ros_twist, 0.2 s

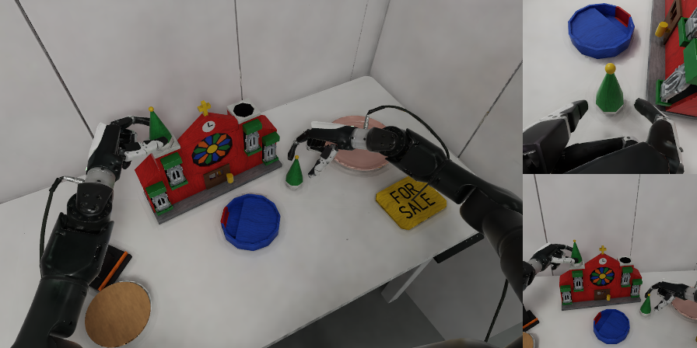R 555 -213 58, -16 69 -70, 97 23 1, 58, tips -11 111 179, -9 191 179, -9 118 108, -35 125 113, -59 129 105. L 653 88 237, 8 -96 -27, 99 5 12, 36, tips 8 120 181, 8 179 179, 12 122 112, 39 125 116, 64 129 106. Camera 92 140 789, 53 -28 -80, -46 -89 0

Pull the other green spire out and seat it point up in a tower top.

right_twist: {linear: {x: 0.000, y: 0.000, z: 0.000}, angular: {x: 0.00, y: 0.00, z: 0.00}}
right_gripper: {position: 0.058}
right_thumb: {thumb_x: 0.000, thumb_y: 0.000, thumb_z: 0.000}
right_index: {index_x: 0.000, index_y: 0.000, index_z: 0.000}
right_middle: {middle_x: 0.000, middle_y: 0.000, middle_z: 0.000}
right_ring: {ring_x: 0.000, ring_y: 0.000, ring_z: 0.000}
right_little: {little_x: 0.000, little_y: 0.000, little_z: 0.000}
left_twist: {linear: {x: 0.017, y: -0.005, z: 0.003}, angular: {x: -0.03, y: 0.25, z: 0.00}}
left_gripper: {position: 0.016}
left_thumb: {thumb_x: 0.000, thumb_y: 0.000, thumb_z: 0.000}
left_index: {index_x: 0.000, index_y: 0.000, index_z: 0.000}
left_middle: {middle_x: 0.000, middle_y: 0.000, middle_z: 0.000}
left_ring: {ring_x: 0.000, ring_y: 0.000, ring_z: 0.000}
left_little: {little_x: 0.000, little_y: 0.000, little_z: 0.000}
